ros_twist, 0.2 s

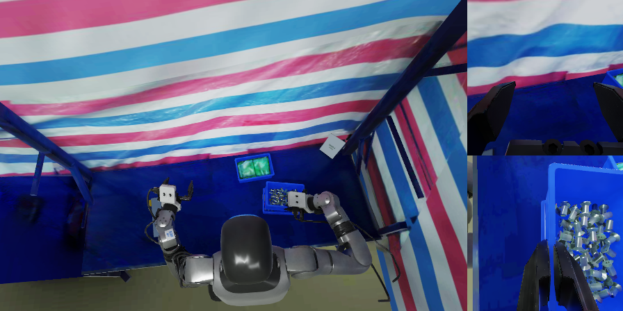R 187 -164 105, 6 69 -72, 99 -13 -4, 3. L 298 212 177, 92 -24 -31, -23 -97 6, 82. Camera -11 32 1153, 37 -2 -93, -8 -100 -1

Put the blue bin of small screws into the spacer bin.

right_twist: {linear: {x: 0.011, y: -0.009, z: -0.013}, angular: {x: -0.03, y: -0.05, z: -0.02}}
right_gripper: {position: 0.000}
left_twist: {linear: {x: 0.000, y: 0.000, z: 0.000}, angular: {x: 0.00, y: 0.00, z: 0.00}}
left_gripper: {position: 0.082}
